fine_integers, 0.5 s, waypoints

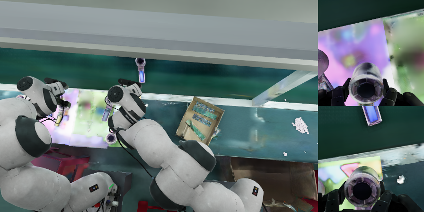R 477 187 48, 20 -5 -98, -16 -99 1, 60. L 421 578 46, 1 0 -100, -21 -98 0, 60. Camera 170 4 1181, 25 2 -97, 8 -100 0
47656,18695,4797,30841,-2504,3244,6011,42085,57837,4575,31215,-3271,93,6018

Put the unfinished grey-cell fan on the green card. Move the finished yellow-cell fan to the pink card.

48198,18863,4334,30866,-2755,3228,2014,41954,58011,4466,31231,-3261,-52,2050
